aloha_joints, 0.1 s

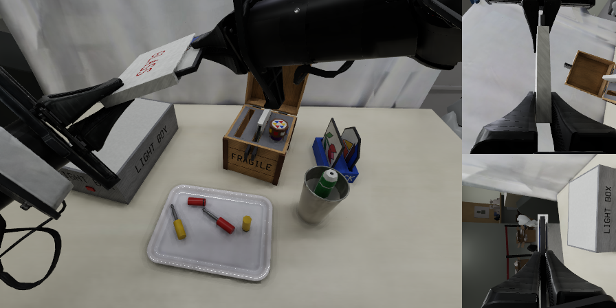R joints 38 76 -71 38 24 38, 295 8 386, 53 78 -33, -6 -36 -93, 5. L joints -30 53 -17 15 -45 58, 239 111 349, 74 -64 20, -6 -36 -93, 12. Camera 20 -22 492, 68 0 -73, 2 -100 1
[-0.520, 0.929, -0.296, 0.267, -0.779, 1.012, 0.12, 0.671, 1.334, -1.231, 0.668, 0.426, 0.661, 0.05]

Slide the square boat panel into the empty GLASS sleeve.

[-0.497, 0.931, -0.302, 0.332, -0.785, 0.967, 0.00, 0.675, 1.337, -1.231, 0.665, 0.422, 0.665, 0.27]
